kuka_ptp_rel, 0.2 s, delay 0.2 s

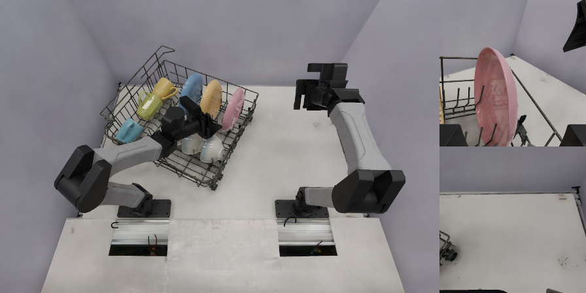R joints -1 72 71 -41 0 0, 335 -310 232, 73 -1 -68, -1 -100 0, 74. L joints -36 75 34 29 19 -10, 283 25 176, 57 -80 -19, -76 -60 24, 33. Camera -191 10 855, 49 0 -87, 0 -100 0

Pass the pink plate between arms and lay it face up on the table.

L: PTP_REL {A1 -0.61, A2 3.75, A3 2.61, A4 1.17, A5 -0.56, A6 -0.12}
L: GRIP(32.7)
